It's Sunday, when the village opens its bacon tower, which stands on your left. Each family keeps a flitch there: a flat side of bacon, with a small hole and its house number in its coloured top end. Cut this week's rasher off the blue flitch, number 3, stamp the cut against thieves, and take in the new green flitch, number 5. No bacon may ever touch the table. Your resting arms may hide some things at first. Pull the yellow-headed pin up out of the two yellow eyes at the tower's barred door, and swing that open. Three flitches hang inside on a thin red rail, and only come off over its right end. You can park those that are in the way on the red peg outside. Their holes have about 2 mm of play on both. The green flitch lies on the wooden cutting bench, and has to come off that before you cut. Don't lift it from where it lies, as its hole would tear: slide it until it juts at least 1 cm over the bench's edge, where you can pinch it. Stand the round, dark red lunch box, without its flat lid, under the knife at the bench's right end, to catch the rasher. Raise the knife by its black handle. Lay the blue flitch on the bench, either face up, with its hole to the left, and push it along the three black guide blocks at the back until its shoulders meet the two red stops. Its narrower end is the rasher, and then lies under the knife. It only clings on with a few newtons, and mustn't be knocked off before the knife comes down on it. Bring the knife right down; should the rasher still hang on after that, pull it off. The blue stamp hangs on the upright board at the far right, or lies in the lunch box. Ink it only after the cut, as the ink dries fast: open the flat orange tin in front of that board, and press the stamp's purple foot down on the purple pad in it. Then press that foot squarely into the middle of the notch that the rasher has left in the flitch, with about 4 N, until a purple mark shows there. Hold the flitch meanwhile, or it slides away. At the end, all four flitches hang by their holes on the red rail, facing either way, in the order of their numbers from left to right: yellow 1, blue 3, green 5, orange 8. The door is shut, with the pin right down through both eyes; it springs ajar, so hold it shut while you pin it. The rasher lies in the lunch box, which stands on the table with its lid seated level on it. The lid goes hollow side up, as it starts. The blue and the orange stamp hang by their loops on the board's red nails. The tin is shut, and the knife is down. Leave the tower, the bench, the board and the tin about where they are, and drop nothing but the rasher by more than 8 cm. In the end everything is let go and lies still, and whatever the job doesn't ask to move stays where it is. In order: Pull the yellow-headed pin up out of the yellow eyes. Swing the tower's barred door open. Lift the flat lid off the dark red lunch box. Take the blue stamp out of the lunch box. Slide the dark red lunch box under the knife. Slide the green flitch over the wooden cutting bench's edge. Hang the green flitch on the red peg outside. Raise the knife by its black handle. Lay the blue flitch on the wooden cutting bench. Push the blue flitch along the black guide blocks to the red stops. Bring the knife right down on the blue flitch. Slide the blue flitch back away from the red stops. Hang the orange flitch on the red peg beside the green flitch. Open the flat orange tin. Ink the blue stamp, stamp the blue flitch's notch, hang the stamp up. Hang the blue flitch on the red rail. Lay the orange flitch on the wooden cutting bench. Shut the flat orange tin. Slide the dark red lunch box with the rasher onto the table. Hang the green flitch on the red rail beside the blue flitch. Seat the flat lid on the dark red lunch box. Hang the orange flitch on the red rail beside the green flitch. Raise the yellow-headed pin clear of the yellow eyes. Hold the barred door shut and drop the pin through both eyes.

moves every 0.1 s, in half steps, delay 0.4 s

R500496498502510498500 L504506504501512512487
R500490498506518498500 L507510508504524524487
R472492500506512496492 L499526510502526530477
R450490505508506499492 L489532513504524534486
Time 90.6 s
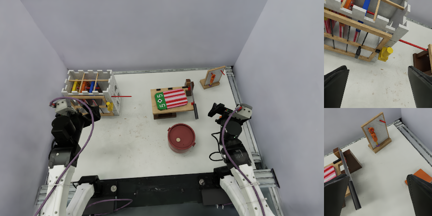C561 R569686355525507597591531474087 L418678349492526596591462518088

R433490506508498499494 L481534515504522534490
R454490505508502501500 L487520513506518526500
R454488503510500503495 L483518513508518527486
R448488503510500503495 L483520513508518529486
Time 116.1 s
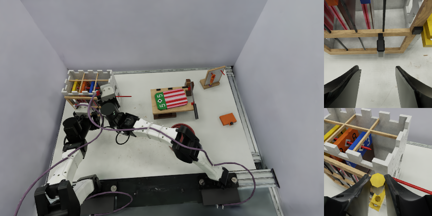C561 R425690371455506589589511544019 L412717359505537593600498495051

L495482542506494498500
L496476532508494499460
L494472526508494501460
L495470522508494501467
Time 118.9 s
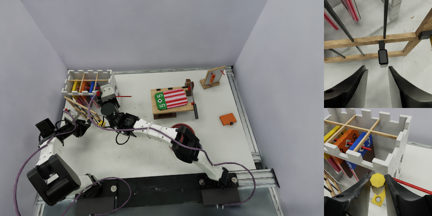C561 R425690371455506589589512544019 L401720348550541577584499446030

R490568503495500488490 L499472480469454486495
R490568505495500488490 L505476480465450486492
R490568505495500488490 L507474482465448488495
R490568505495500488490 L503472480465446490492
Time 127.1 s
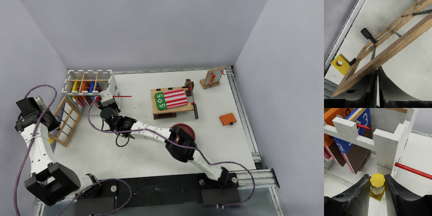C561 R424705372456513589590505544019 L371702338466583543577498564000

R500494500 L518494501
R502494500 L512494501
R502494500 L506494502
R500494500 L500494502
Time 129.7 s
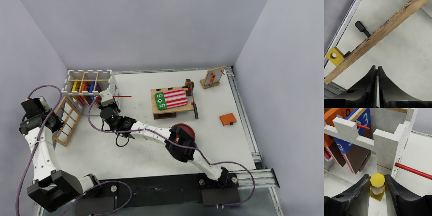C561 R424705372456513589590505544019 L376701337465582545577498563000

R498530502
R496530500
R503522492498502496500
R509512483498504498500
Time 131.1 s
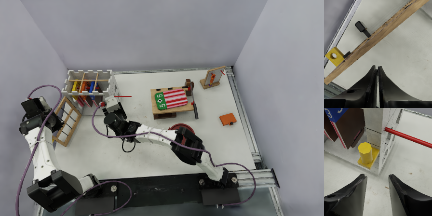C561 R436713361458530586590500544032 L376701337465582545577498563000

R586504477473498488500
R588508472471496488500
R602514466467496486500
R586504473475498490500
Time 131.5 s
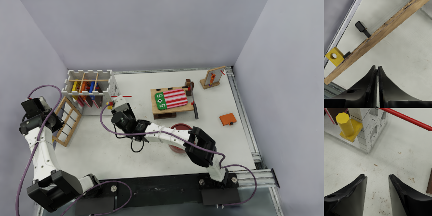C561 R449712356459543580589500546032 L376701337465582545577498563000

R586500475475498490500
R588502472473496490500
R602512464467496486500
R586508471473498488500
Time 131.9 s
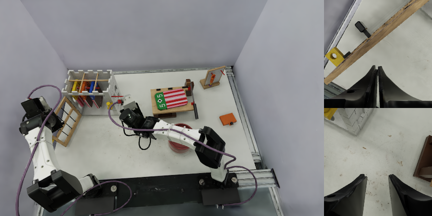C561 R461713353461555574588499547032 L376701337465582545577498563000

R586506469473498488500
R588510466471496488500
R605514461467494484500
R586510467475496488500
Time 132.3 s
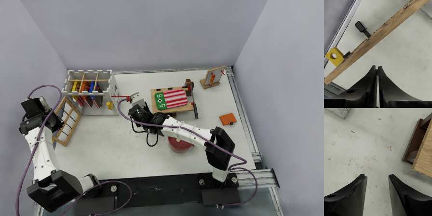C561 R473713351464565567588500547032 L376701337465582545577498563000

R586506465475494488500
R589510462473492486500
R603514460467490482500
R586510467475494484500
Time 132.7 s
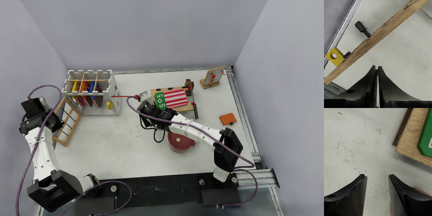C561 R484713348468574559588501547032 L376701337465582545577498563000

R587510463473492484500
R589510458473490484500
R605512455467490484500
R587510461475492486500
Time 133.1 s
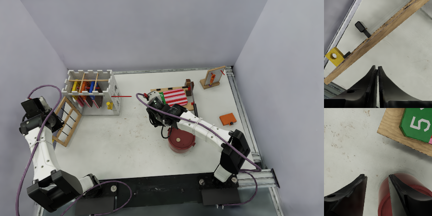C561 R496713346471581551588502547032 L376701337465582545577498563000

R587508459473492486500
R587510455471488486500
R601514454467488484500
R615512459467492482500
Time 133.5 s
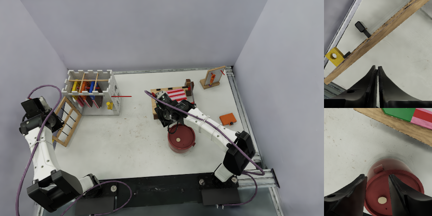C561 R508714344476588542588502547032 L376701337465582545577498563000

R613512455467490482500
R603512455467490484500
R582522469477494490500
R559526484486498497500
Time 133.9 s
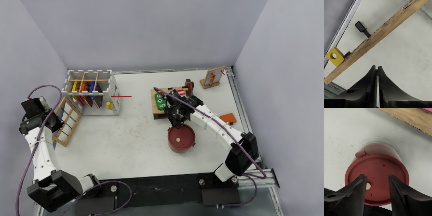C561 R520714342481593532588501548032 L376701337465582545577498563000

R540530495492500499500
R526520500498500504500
R516518495498500504500
R513520485494500502500
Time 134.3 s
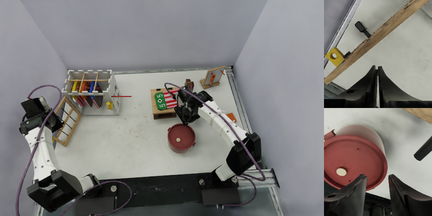C561 R533716341488597523588500547032 L376701337465582545577498563000

R512518477492498501500
R512518475490498501500
R512518473490498501500
R514518473490500499500
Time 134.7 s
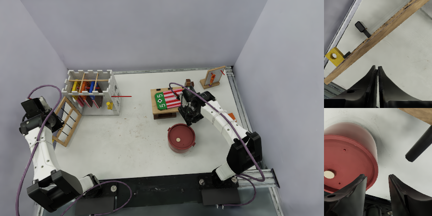C561 R536719342489597522589500546032 L376701337465582545577498563000

R512518473490500499500
R512512477492500501500
R509508479494500502500
R507506480
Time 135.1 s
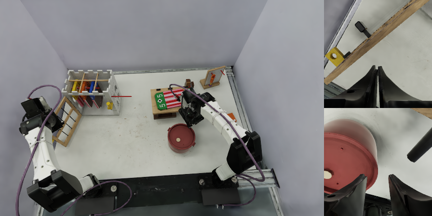C561 R537721341490598520589500546032 L376701337465582545577498563000

R507506482
R507504482
R505504482
R505502484
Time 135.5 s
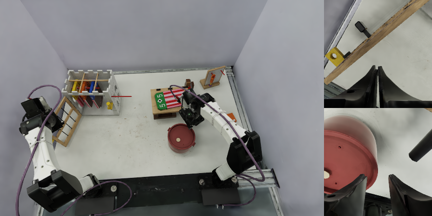C561 R538722340490598518589500546032 L376701337465582545577498563000

R503498490
R503498492
R502500494
R502502494
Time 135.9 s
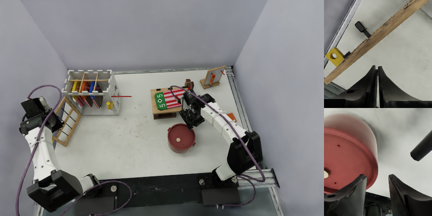C561 R538723338490598517589501546032 L376701337465582545577498563000

R502502496
hold
hold
hold
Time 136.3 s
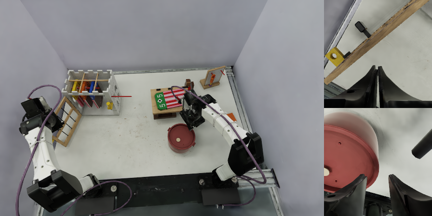C561 R538722338489598517589502546032 L376701337465582545577498563000

hold
hold
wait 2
R495506510504500500500
R493512518508500503500
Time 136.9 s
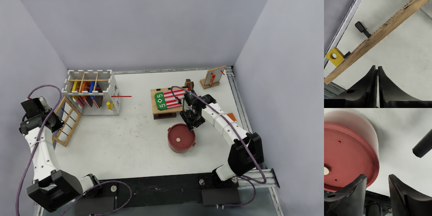C561 R538722337489598516589502546032 L376701338465582545577498563000

R493526520508500503500
R491536521508500503500
R493536514504500500500
R498534506500498500500
R498524506500498500468
R495518508500500500468
R495512512502500500480
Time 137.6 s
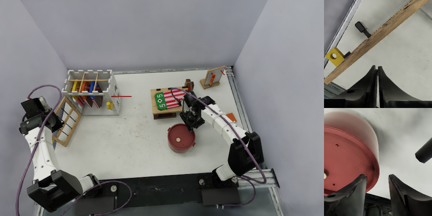C561 R538726337489598517589502546032 L376701338465582545577498563000

R495510514502500500494
R495510514502500500494
R495510512502500500494
R500502502498500498494
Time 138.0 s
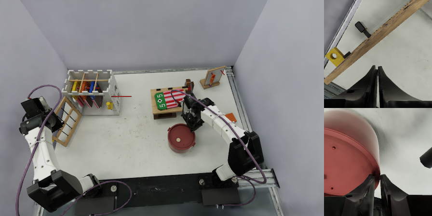C561 R539728337489598516588503547007 L376701338465582545577498563000

R505494492494500496494
R503472488492502495494
R503452484490502495494
R481434481496514498494
R459424477502526500494
R436440466504532500494
R421456457504530502494
R421470453504530502494
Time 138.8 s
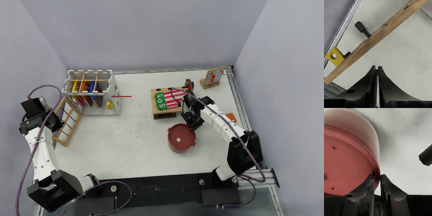C561 R538725337490598514589503546006 L376701338465582545577498563000

R425478451502530502494
R425482453502530500494
R423486451502528500494
R423492449500528500494
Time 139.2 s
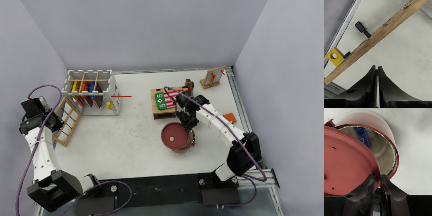C561 R527719332490598517592503538006 L376701338465582545577498563000

R423492449502528500494
R425490451502528500494
R420496461504524502494
R418504467506520506494
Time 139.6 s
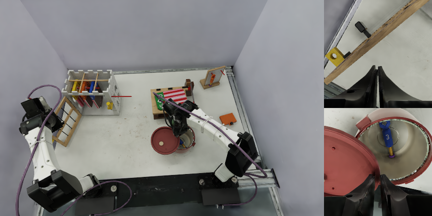C561 R514720324490598517595504531006 L376701338465582545577498563000

R415510475507516508494
R431504486509514511494
R432516494511510513494
R436530498513508515494
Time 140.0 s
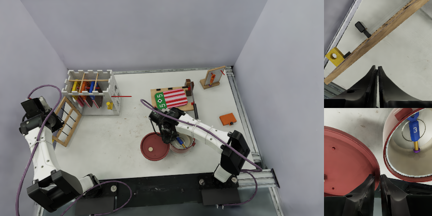C561 R502722317492598516597504525006 L376701338465582545577498563000

R434548496511504513494
R450572491508504506494
R466582492506504502494
R478578495506506502494
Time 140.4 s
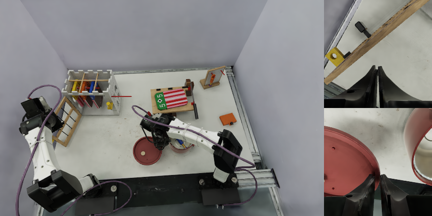C561 R493726314488598519597508523006 L376701338465582545577498563000

R482550499506506504494
R486536499506506502494
R490528497506504500494
R499530492
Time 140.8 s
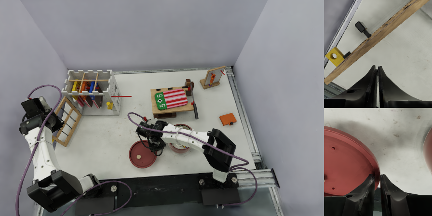C561 R489739312488598518597507523006 L376701338465582545577498563000

R505530490502502494494
R505524490502502494494
R502518494
R502512494
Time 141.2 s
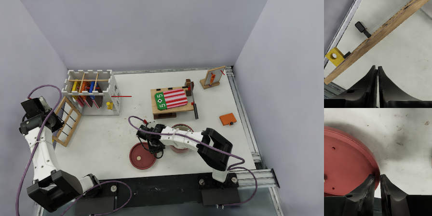C561 R488745312488597519597508523006 L376701338465582545577498563000

R505510492502504496494
R506510492502504494494
R509512491500504494494
R511510491500502494494
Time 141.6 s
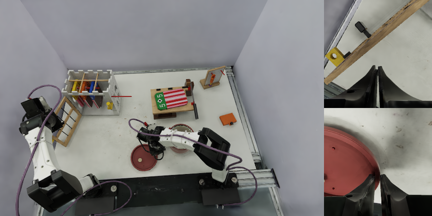C561 R489749311490598518597506523006 L376701338465582545577498563000

R508506493502502494494
R506506492502502494494
R506506492502502494494
R506506492502502494494
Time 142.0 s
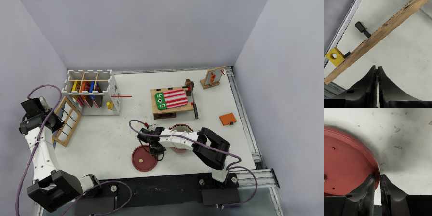C561 R490750310490598517597505523006 L376701338465582545577498563000

R506506492502502494494
R508506493502502494494
R508506493
R508506495
R508504495
R508504495
R508504495
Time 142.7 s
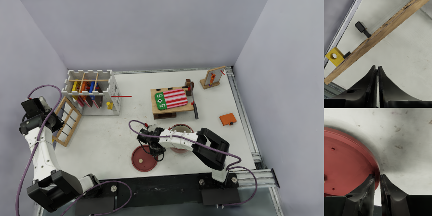C561 R489750310491598519597505522006 L376701338465582545577498563000

R508504497
R508504497
R508504497
R506504496
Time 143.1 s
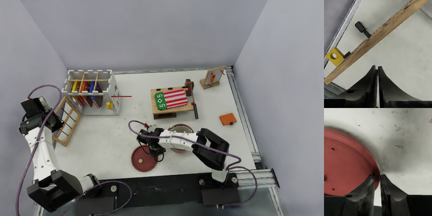C561 R489750310491598520598504522006 L376701338465582545577498563000

R506504498
R506504498
R506504496
R506504496
R506502498
R506502498
R504502498
R504502498
R504502498
R504502498
R504502498
R504502498498500498522
R504500498498500498522
R502498498500500500519
R486488503501500508500
R482488503501500510500
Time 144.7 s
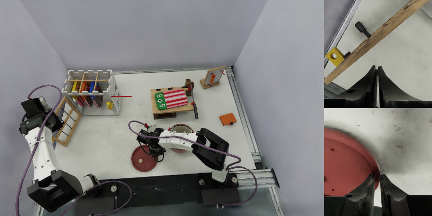C561 R490751310492598519598504521008 L376701338465582545577498563000

R482488503501500510500
R482488503501500510500
R492480499500500506500
R500472496498500502500
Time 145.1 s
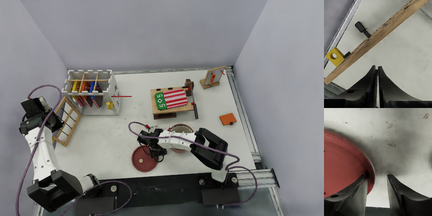C561 R492752309496598518598500521027 L376701338465582545577498563000

R506450492496500500500
R511426491494500496500
R502394498498498502500
R479366511505496512500
R468348532514486529500
R467338548524476538500
R469368546522478537500
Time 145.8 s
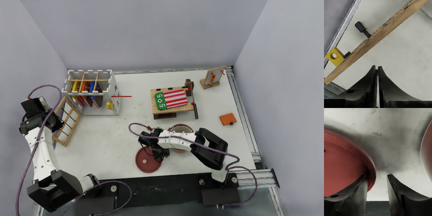C561 R500750306508599513597489522027 L376701338465582545577498563000

R482376559528476540500
R499384572531474540500
R517386583535470542500
R529386584539466545500
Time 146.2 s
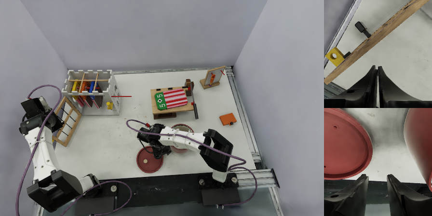C561 R500735307503599515595492532027 L376701338465582545577498563000

R531402580541464543500
R525414580541462543500
R515428585543460545507
R506434589545458547507
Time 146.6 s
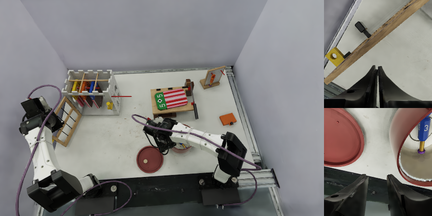C561 R507725313493597522590497543027 L376701338465582545577498563000

R498450588547468547507
R489460583545476547500
R477462577543486545500
R470462562536492538500
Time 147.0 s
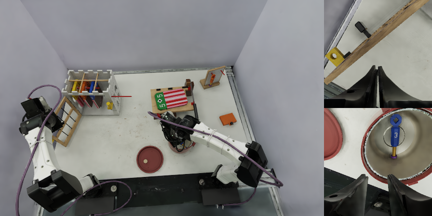C561 R519721320482594529582499557033 L376701338465582545577498563000

R467456552530496534500
R465452546526498532500
R469452542524500530500
R471452540524502530500
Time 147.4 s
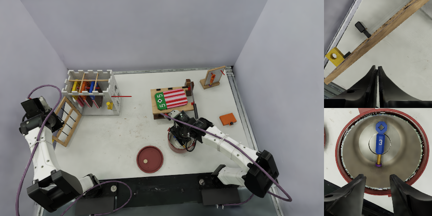C561 R525726325474591533578499563035 L376701338465582545577498563000

R471452538524502528500
R471452538522502527500
R471452540522504527500
R469450542522504527500
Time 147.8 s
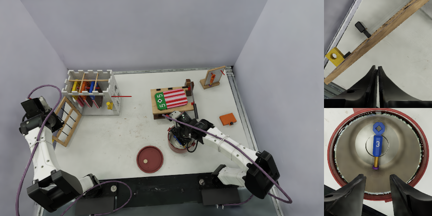C561 R527729325474591533577499564035 L376701338465582545577498563000

R467448542524502530500
R463444544524502530500
R463444544524502530500
R461442546526502530500
